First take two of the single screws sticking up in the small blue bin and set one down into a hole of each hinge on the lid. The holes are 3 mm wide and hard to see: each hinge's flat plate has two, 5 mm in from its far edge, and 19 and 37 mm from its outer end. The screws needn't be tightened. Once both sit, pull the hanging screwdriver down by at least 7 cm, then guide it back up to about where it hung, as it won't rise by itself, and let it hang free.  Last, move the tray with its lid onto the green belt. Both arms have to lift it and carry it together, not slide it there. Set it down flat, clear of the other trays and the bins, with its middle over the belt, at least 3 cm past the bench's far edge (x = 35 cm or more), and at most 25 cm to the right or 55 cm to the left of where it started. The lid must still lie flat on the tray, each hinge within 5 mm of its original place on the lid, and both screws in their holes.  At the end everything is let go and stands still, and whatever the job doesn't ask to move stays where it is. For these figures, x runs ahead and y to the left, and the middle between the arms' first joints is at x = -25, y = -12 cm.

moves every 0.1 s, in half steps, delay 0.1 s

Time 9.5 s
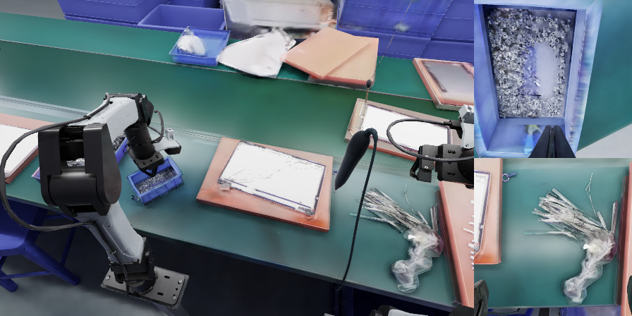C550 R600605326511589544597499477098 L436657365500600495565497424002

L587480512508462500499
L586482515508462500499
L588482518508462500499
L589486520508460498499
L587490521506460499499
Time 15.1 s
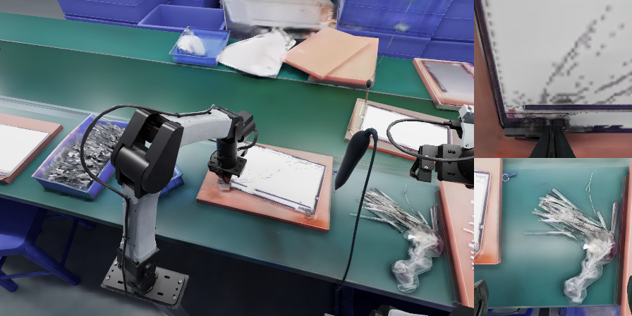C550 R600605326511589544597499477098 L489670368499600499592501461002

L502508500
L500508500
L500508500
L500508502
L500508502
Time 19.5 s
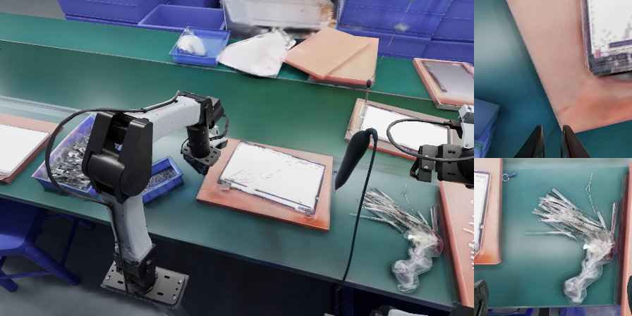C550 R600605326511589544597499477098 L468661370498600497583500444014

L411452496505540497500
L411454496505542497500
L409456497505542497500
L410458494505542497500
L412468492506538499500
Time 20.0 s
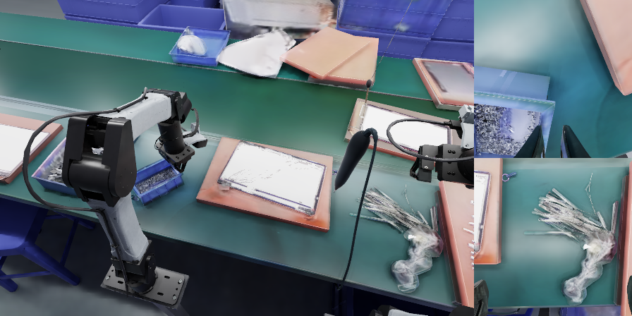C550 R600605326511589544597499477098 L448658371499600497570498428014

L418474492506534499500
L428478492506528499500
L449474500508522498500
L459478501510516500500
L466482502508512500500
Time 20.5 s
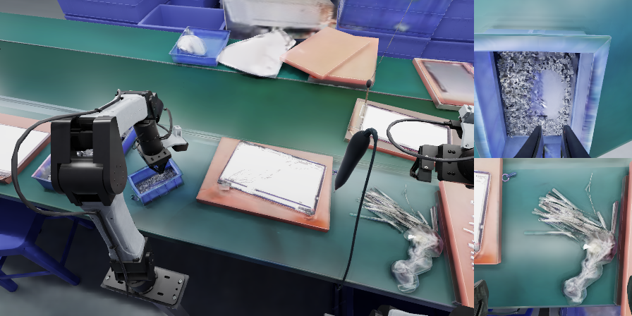C550 R600605326511589544597499477098 L436659370500600495561496421014

L467484499508508500500
L467482501508506500500
L473482500508504500500
L476482502506504501500
L478482501506504501500
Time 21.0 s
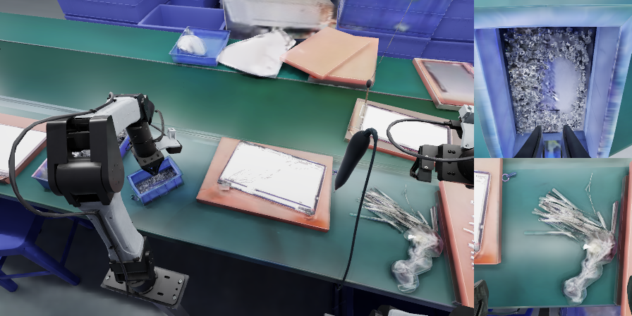C550 R600605326511589544597499477098 L431662370500600496558497419014

L476482502506502501500
L475484500
L481484498
L487482499
L491480498
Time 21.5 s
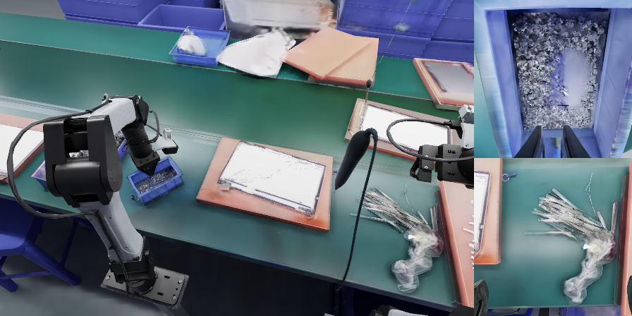C550 R600605326511589544597499477098 L428662371500600498558498419014

L491480498
L493480497
L493480497
L493480497
L495480497
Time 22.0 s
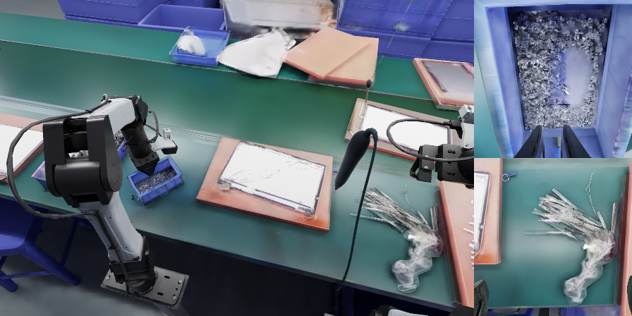C550 R600605326511589544597499477098 L427662371500600498558498418014

L498480500
L500482502
L499486504
L499494506
L501498504
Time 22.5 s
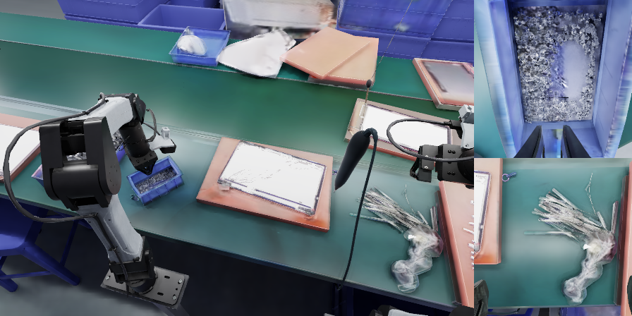C550 R600605326511589544597499477098 L427660370500600499557499418014

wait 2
L496510501
L492518502
L494538501
L496554499
L501554494
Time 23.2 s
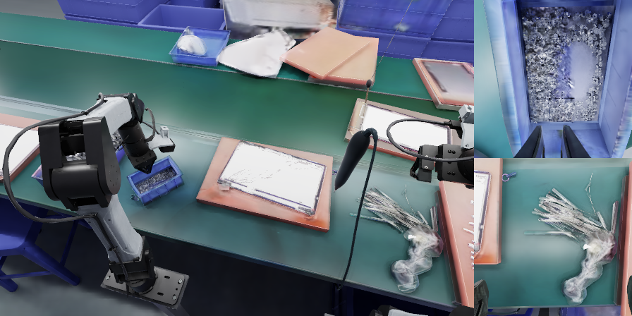C550 R600605326511589544597499477098 L426662371500600501558501418014

L499554496
L500554500
L500556498
L499550496
L501544494
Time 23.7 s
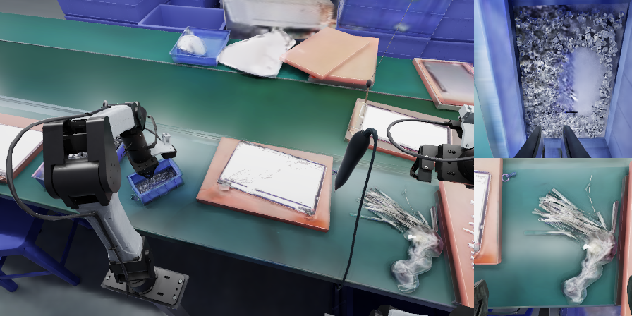C550 R600605326511589544597499477098 L426667371500600501558501418014

L501542494
L500544492494500499500
L500544492493500497500
L502542489493500497500
L502538489494500499500
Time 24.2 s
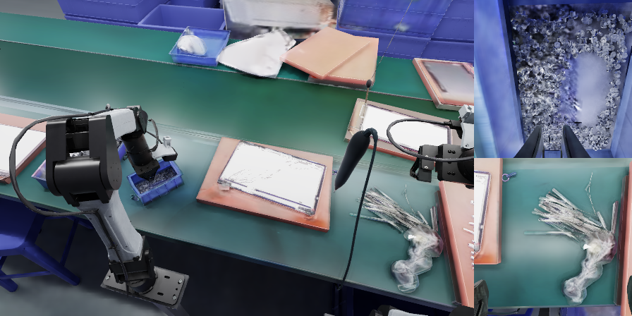C550 R600605326511589544597499477098 L426671371500600501558501418014

L502534489493500497500
L502530489493500497500
L503528487493500497500
L503528487493500497500
L503528485493500497500
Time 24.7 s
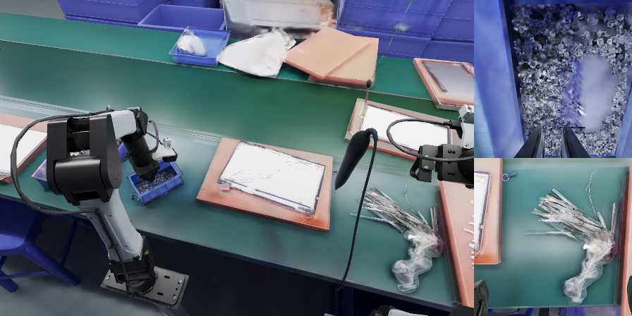C550 R600605326511589544597499477098 L426672371500600502558502418014

L504522489493500497500
L503512493
L502504500
hold
hold
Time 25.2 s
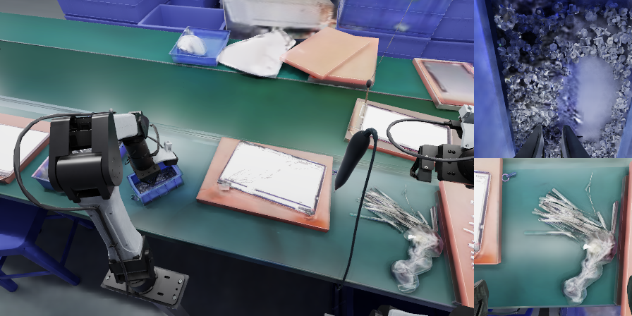C550 R600605326511589544597499477098 L426675370500600499558499418014

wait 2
L500504498
L498506499
L498508499
L500508500
L500506500
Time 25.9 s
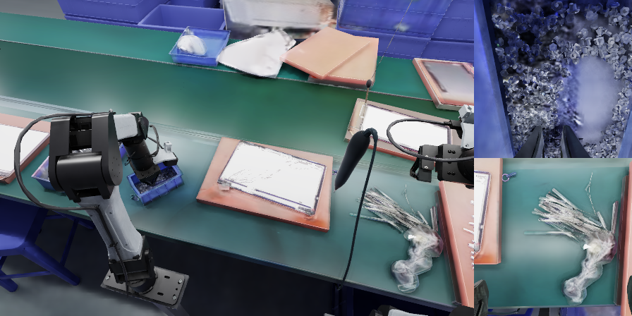C550 R600605326511589544597499477098 L426676370501600499558499418014

L500504500
hold
hold
hold
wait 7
L500500500500500502485
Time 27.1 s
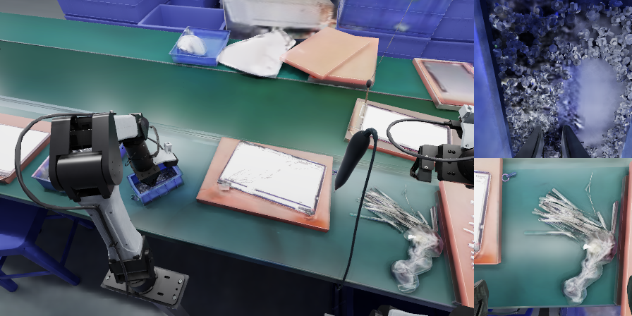C550 R600605326511589544597499477098 L426676370501600499558499418014

L500500500500500502485
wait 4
L498494500
L499490502
L499452502
L498412500
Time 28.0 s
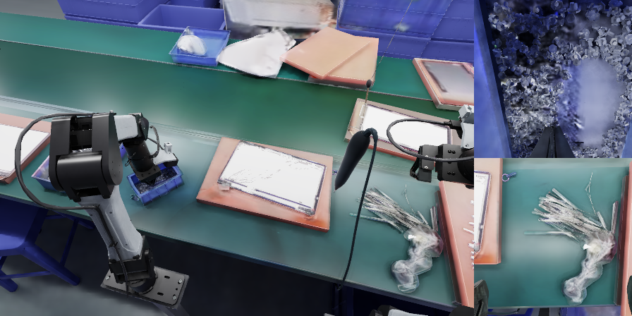C550 R600605326511589544597499477098 L426676370501600499558499418002

L499376502
L503356503
L532388486500494500499
L563428471496490499499
L583458460494488499499
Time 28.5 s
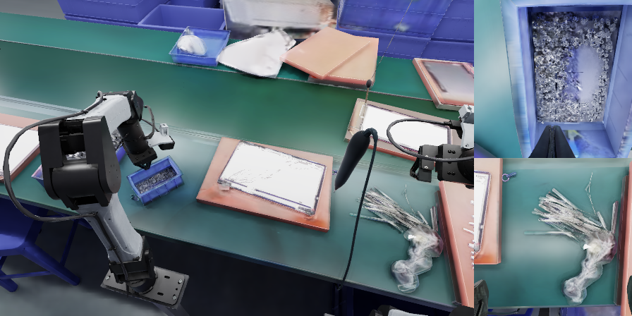C550 R600605326511589544597499477098 L427658372500600502558501419002

L586472465496484499499
L583478470498478500499
L584486472500476500499
L559488478500480500499
L557488480502478500499
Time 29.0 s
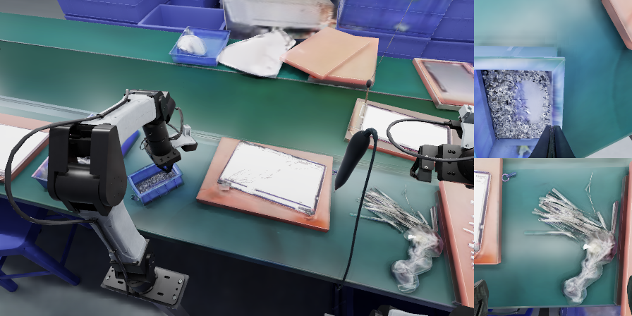C550 R600605326511589544597499477098 L447656366499600498562498421002

L564486483504478499499
L581486479504478499499
L564486483504482499499
L560486486504480499499
L565488487504478499499
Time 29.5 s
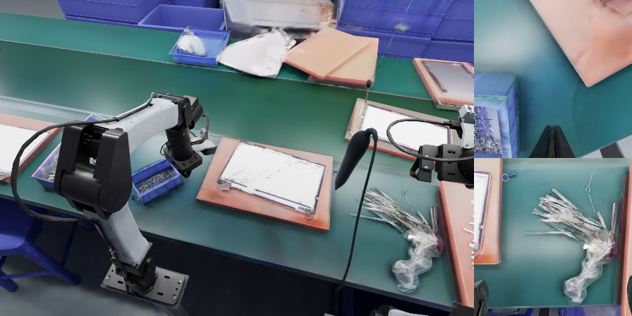C550 R600605326511589544597499477098 L459656363499600497567499426002

L581488485504478499499
L566488491504482499499
L563488498504480499499
L570488500505478497499
L585488496505478497499
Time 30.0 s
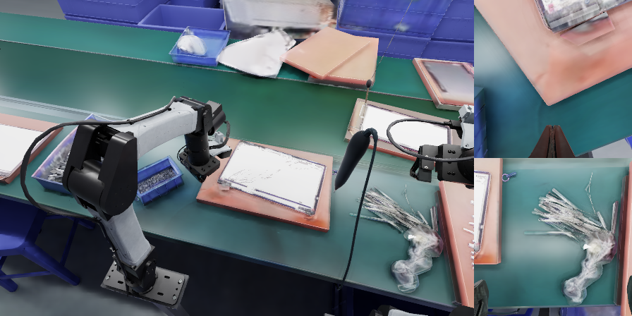C550 R600605326511589544597499477098 L473657359498600498574500432002

L569488498503482497499
L569488498503480497499
L575488497503480497499
L589488494503480497499
L570488494504484499499
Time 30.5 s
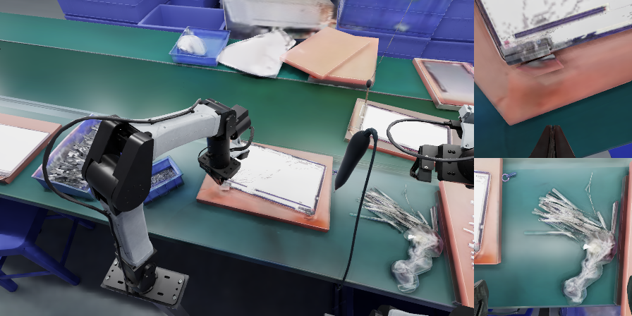C550 R600605326511589544597499477098 L486657357498600498578500437002

L566490493502480500499
L570490490502480500499
L584490491502478500499
L566490491502484500499
L563490489502482500499
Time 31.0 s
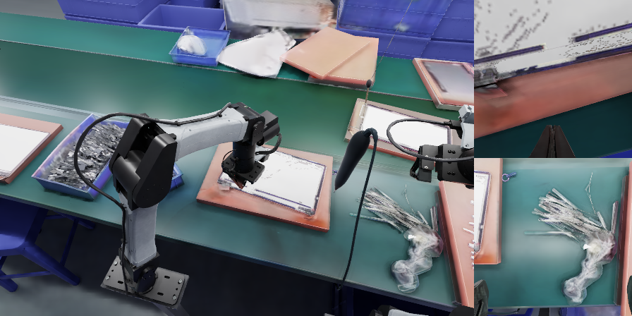C550 R600605326511589544597499477098 L502658354498600499582501443002

L567490488502482500499
L584490489502480500499
L567492488502484500499
L562492485500484500499
L564492485498482500499
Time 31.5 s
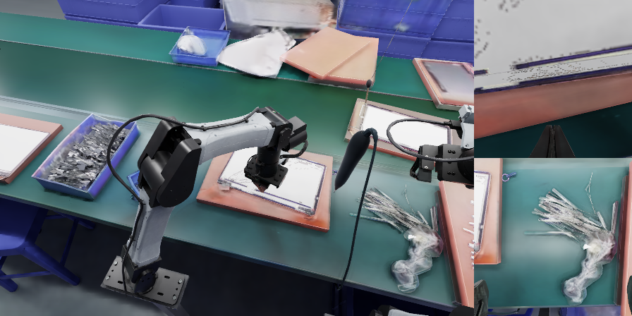C550 R600605326511589544597499477098 L516658352499600500586501449002

L581490485500480500499
L562494485500486500499
L557502480499486502499
L556508483499486504499
L565512487500486502499
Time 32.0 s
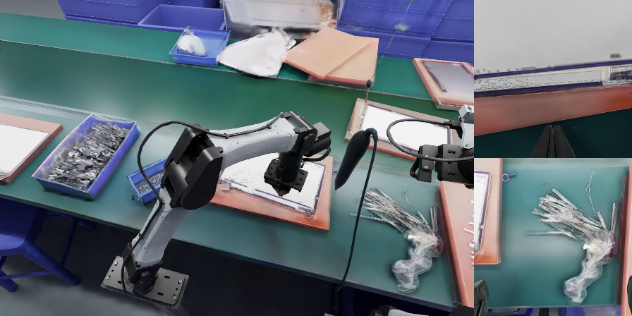C550 R600605326511589544597499477098 L531659349500600499590500456002

L550512486500488502499
L536512486499492504499
L529510491500492502499
L527510494
L523512493
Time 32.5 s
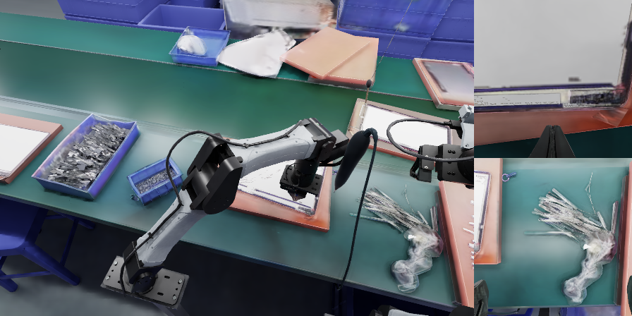C550 R600605326511589544597499477098 L540664347499600499592500460002

L523508493
L521506495
L518504496
L518504496
L517506494
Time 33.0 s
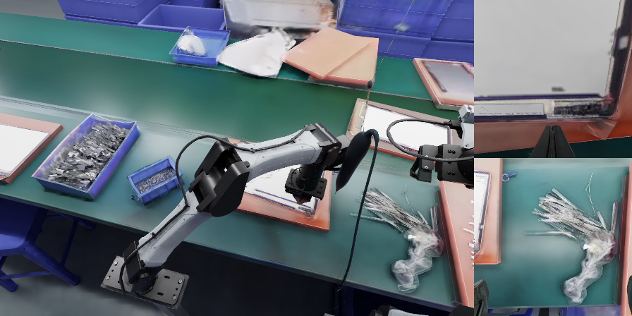C550 R600605326511589544597499477098 L543666347499600499592500461002

L513504495
L509500494
L505496495
L503494497
L503494497
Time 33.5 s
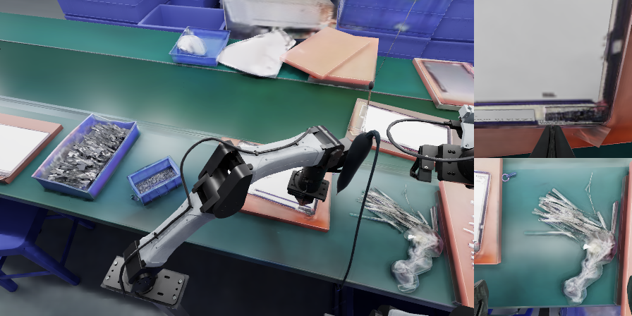C550 R600605326511589544597499477098 L544667346499600499592500461002

L503494497
L503496497
hold
hold
hold
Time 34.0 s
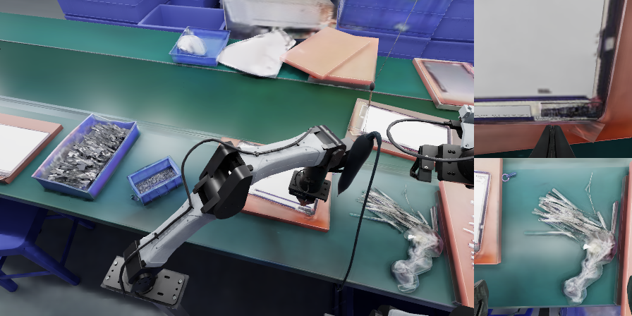C550 R600605326511589544597499477098 L545666346499600499592500461002

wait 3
L502504500
L503508495
L503514495
L504518493
L503522493
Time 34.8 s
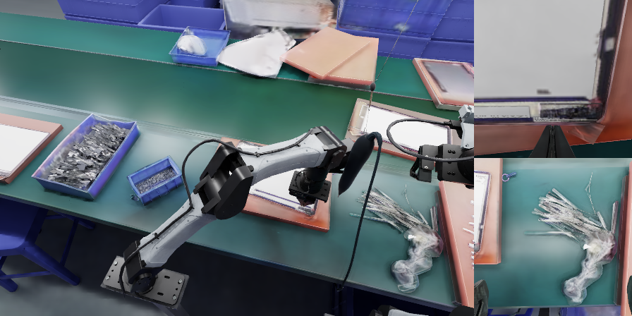C550 R600605326511589544597499477098 L545667346499600500592501461002

L501520494
L501516496
L499512496
L499508496
L499508496
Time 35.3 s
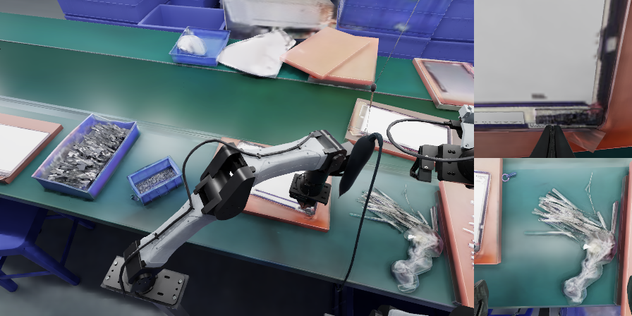C550 R600605326511589544597499477098 L546669345499600500592501461002

L499506496
L500504498
hold
hold
hold
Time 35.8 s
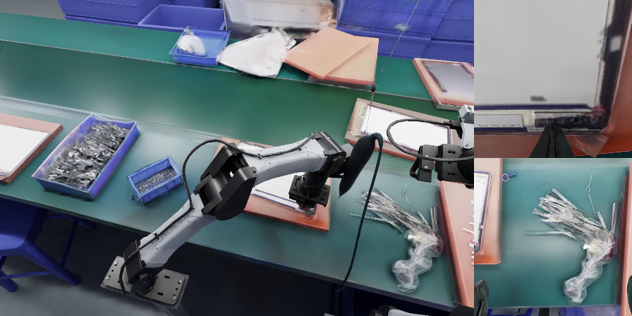C550 R600605326511589544597499477098 L546670345498600500592501461002

hold
L500496500
L500496500
L500498498
L501498496
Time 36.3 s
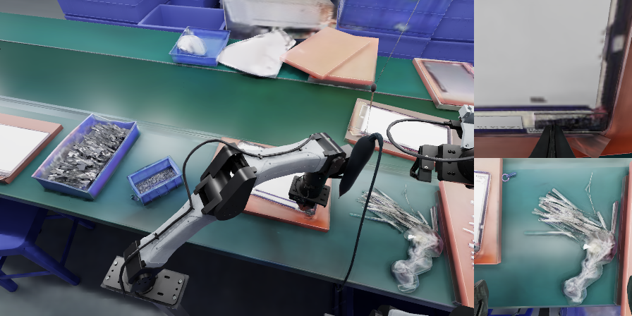C550 R600605326511589544597499477098 L545671344498600499592502461002

L501498498
L504496499
L504498499
hold
L501500498
L501500498
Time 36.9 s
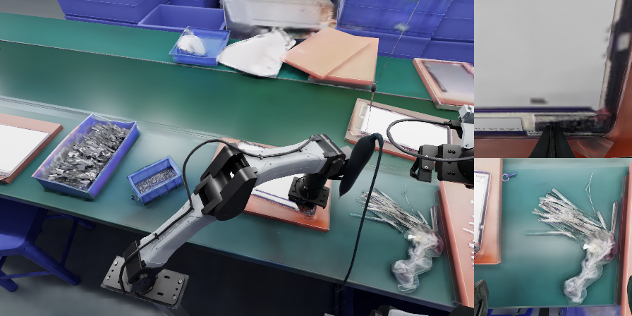C550 R600605326511589544597499477098 L545672344498600499592502461002

L501502498
hold
hold
hold
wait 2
L501498498
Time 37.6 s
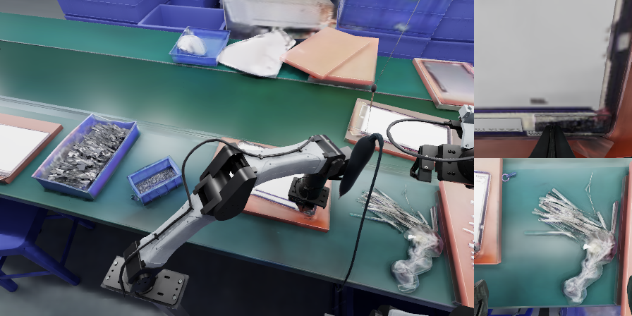C550 R600605326511589544597499477098 L545672344498600500592502461002

L502492500
L502486500
L504480499
L506476501
L504472501
L502478500
L500486498
